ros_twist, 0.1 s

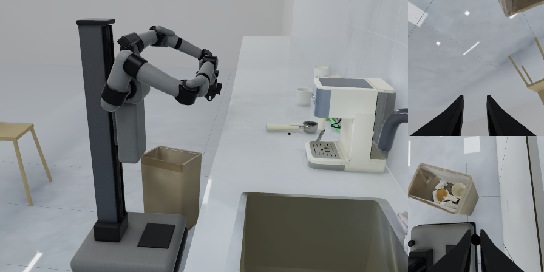R 316 241 58, -8 57 -82, 99 -6 -14, 9. L 225 588 33, -48 26 -84, -69 -71 17, 23. Camera 484 -1691 573, -9 93 -34, 99 10 0

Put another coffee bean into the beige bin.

right_twist: {linear: {x: 0.024, y: 0.055, z: -0.137}, angular: {x: 0.08, y: 0.23, z: -0.15}}
right_gripper: {position: 0.003}
left_twist: {linear: {x: 0.000, y: 0.000, z: 0.000}, angular: {x: 0.00, y: 0.00, z: 0.00}}
left_gripper: {position: 0.025}
